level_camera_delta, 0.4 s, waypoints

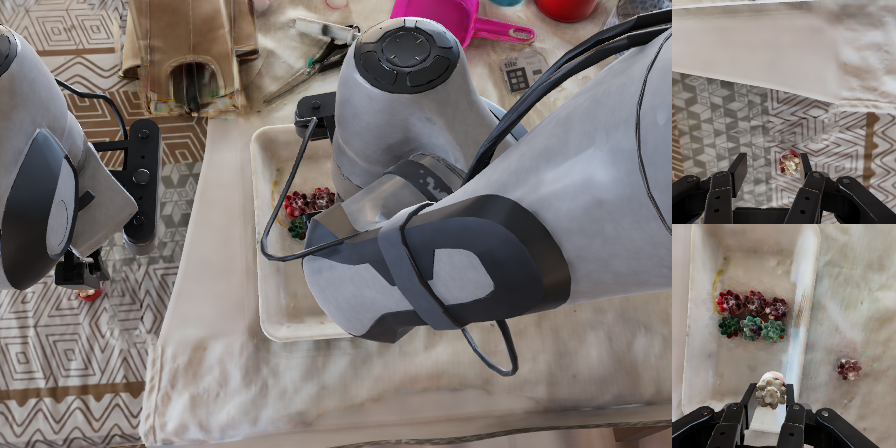R 49 762 311, -1 100 2, 98 1 21, 31. L -237 771 306, 0 100 0, 4 0 -100, 54. Camera 849, 2 92 40, 100 -2 0

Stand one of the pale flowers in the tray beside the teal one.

R469510492497511499487 L472506483500493500499
